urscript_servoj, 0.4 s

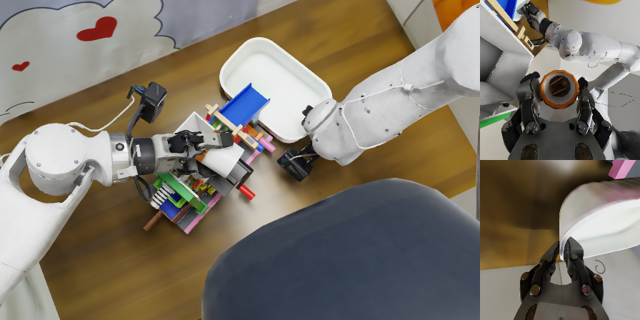R joints 28 -69 -72 -110 -40 -3 37, 383 -258 52, 31 -16 -94, 88 42 22, 7. L joints 14 -45 -11 -97 -63 13 -53, 350 -18 317, -23 -91 -36, 6 -38 92, 65. Camera 179 25 1030, 20 -9 -98, -42 -91 0
servoj([0.4960, -1.2033, -1.2649, -1.9242, -0.7053, -0.0471, 0.6443]) # right
rq_move(240) # right
servoj([0.2491, -0.7873, -0.1893, -1.6979, -1.0966, 0.2314, -0.9241]) # left
rq_move(117) # left

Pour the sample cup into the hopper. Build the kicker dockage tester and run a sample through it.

rq_move(255) # right
servoj([0.3380, -0.8177, -0.2040, -1.5814, -1.2871, 0.2633, -0.9767]) # left
rq_move(203) # left
